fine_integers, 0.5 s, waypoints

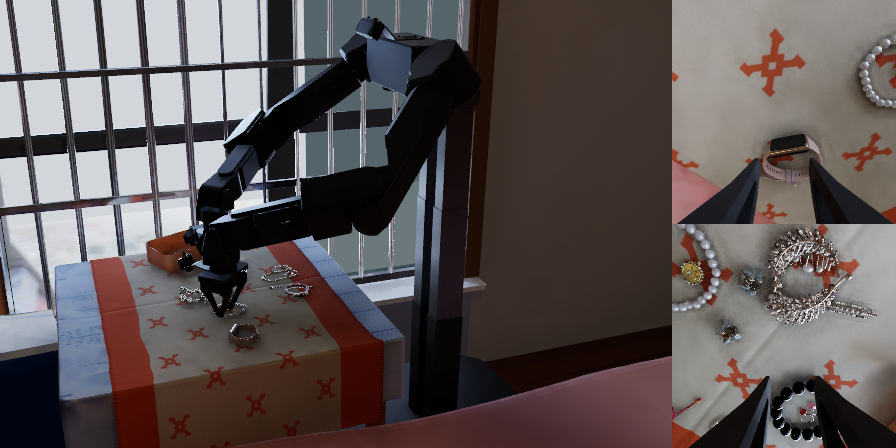R 600 -12 66, 7 7 -99, 66 -75 0, 32. L 630 235 69, 2 -1 -100, -68 -73 0, 37. Base. Camera 911 1699 795, -32 -88 -34, -94 34 0
60019,-1234,6574,-28961,-11018,-1477,3242,62950,23545,6909,29201,-11477,302,3675,0,0,0

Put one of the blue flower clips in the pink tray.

58770,2190,7110,-30476,-2669,-1420,3400,62953,23472,6906,29193,-11495,307,3800,0,0,-2
